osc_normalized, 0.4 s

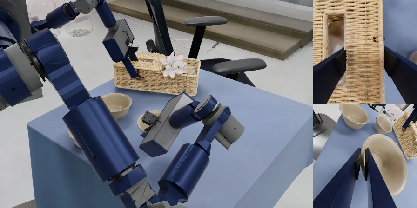R 335 -176 102, -4 73 -68, 82 42 40, 7. L 496 212 87, 36 -18 -91, -64 -76 -10, 51. Camera -56 -904 715, 42 74 -53, 87 -50 0

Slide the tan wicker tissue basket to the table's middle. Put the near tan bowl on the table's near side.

[0.110, -0.037, 0.078, 0.005, -0.003, -0.051, 1.00, -0.001, -0.044, 0.002, 0.004, 0.008, 0.049, 0.79]
